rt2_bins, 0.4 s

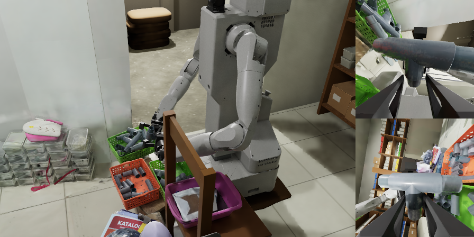R 430 -9 258, 37 93 8, 19 1 -98, 38. L 409 10 257, -13 -97 -19, -19 -17 97, 48. Base. Camera 790 1456 1411, -27 -78 -56, -95 32 0

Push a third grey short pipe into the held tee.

0 130 122 124 117 132 126 255 126 153 133 130 132 143 116 128 128 128
